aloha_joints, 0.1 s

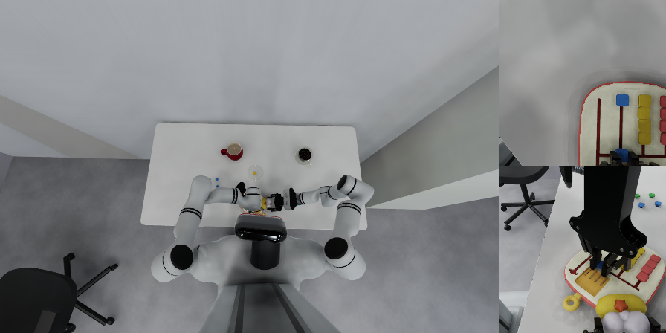R joints 56 89 -32 67 58 39 -172, 235 -86 26, 3 70 -71, 100 -4 0, 52. L joints -72 -117 157 73 120 68 39, 218 1 32, 0 -4 -100, 74 -68 2, 13. Camera 46 22 1264, 30 -1 -95, -3 -100 0
[-1.253, -2.044, 2.743, 1.282, 2.089, 1.180, 0.676, 0.20, 0.984, 1.550, -0.562, 1.165, 1.012, 0.685, -3.007, 0.84]

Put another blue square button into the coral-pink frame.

[-1.234, -2.002, 2.745, 1.284, 2.075, 1.168, 0.720, 0.00, 0.984, 1.550, -0.562, 1.165, 1.012, 0.685, -3.007, 0.75]
